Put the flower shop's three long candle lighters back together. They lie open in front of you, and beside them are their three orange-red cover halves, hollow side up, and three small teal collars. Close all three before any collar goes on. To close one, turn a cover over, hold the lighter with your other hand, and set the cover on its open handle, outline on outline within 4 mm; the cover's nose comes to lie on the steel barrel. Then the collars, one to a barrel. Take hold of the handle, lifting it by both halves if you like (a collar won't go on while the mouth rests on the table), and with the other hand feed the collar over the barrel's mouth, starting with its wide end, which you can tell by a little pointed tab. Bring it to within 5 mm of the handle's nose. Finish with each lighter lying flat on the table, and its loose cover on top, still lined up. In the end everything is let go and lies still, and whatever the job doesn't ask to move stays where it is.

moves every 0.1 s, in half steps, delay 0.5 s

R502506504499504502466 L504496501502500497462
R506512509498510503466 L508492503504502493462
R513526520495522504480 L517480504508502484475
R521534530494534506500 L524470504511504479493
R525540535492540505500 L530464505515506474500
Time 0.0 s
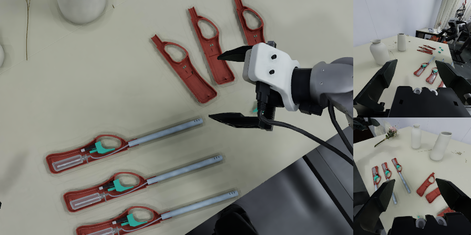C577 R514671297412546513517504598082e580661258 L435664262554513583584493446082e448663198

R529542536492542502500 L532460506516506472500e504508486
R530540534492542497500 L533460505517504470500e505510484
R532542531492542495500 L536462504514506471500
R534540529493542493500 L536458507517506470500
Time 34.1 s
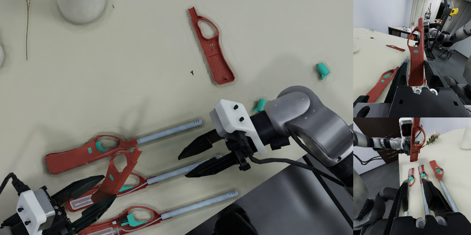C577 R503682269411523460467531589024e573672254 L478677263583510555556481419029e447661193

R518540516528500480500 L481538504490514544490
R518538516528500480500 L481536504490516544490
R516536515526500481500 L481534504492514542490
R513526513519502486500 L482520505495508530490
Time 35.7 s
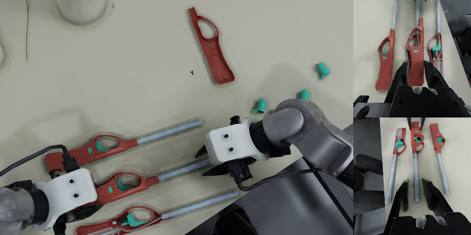C577 R510700272427563473468503595024e577668255 L471699261560578520533498406029e446653207

R505500510 L494488513506498502490
R502498508 L494488513
R502500504 L495492508
L497496505
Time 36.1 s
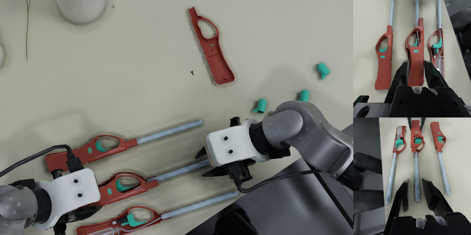C577 R510701272427564475468502595024e577668254 L470701260556581517531498405029e446653207

hold
hold
hold
R500504500 L498502499
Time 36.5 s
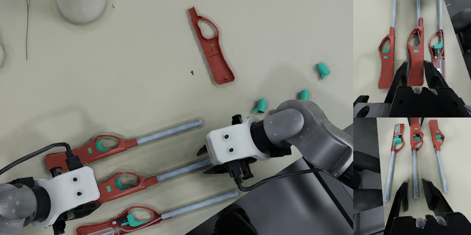C577 R510701273428565476469500595024e578668254 L470700261556581519532500405029e446652208

R500508500 L498504499
R499516502 L498506499
R498522499 L500508500499500502490
R498520499 L501508498
R500516500 L504508498
R500514500 L504510498
R498510499 L504510498
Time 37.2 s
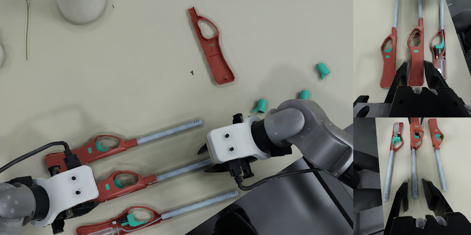C577 R511701274428565477470500595024e578668254 L469699262555581520532501405029e446652208

R498506496 L505512496
R498502496 L505510496
R498500496 L505510496
R498500496499498502482 L507510497
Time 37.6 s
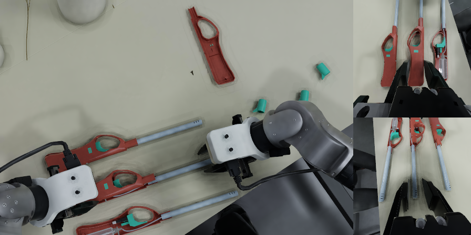C577 R511704274428566477470500595024e577669254 L469700262554581520533502405029e446652208

R498500496499498502482 L507510497
R498500496499498502492 L507510497
L505508496
L505508496
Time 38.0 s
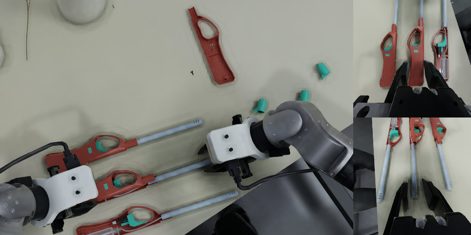C577 R511705274428566477470500595024e577669254 L469701262554582520533501406029e446653208

L505508496
L505508496
L504506498
hold
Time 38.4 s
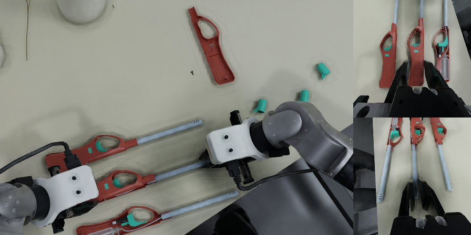C577 R511705274428565477469500595008e577669254 L469702262554582520533502406029e446653208

hold
hold
hold
L500500500500500500515
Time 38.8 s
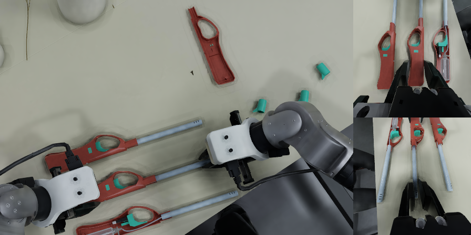C577 R511705274428565477469499595008e577669254 L469702262555581520532501405029e446653208

L500498500500500500515
R500500500500500500516 L500498500500500500512
R500500500500500500516
R501498503500500500510
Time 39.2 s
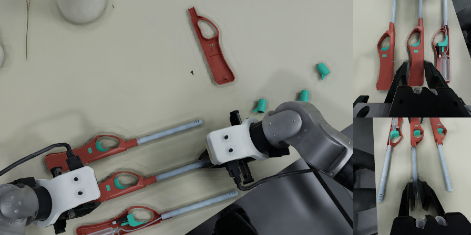C577 R511705274428565477469499595008e577669254 L469703262555581519532501405029e446654208

hold
R501492503 L500490500
R502484501 L500484500
R502468501499502502500 L500466500501500498500
